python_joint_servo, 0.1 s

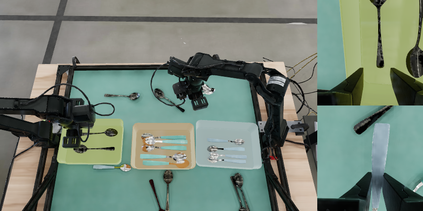R joints -29 113 88 -65 2 -44, 183 -142 82, 3 -3 -100, 97 26 2, 11. L joints 6 61 42 -70 -7 6, 36 319 101, 12 -2 -99, -99 0 -12, 30. Camera -290 -16 1016, 42 2 -91, 0 -100 -2
right.servo_j([-0.511, 1.970, 1.536, -1.140, 0.029, -0.764])
right.gripper.move(0.011)
left.servo_j([0.102, 1.063, 0.729, -1.215, -0.122, 0.104])
left.gripper.move(0.030)

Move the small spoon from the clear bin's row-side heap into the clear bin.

right.servo_j([-0.368, 1.784, 1.330, -1.120, 0.048, -0.526])
right.gripper.move(0.000)
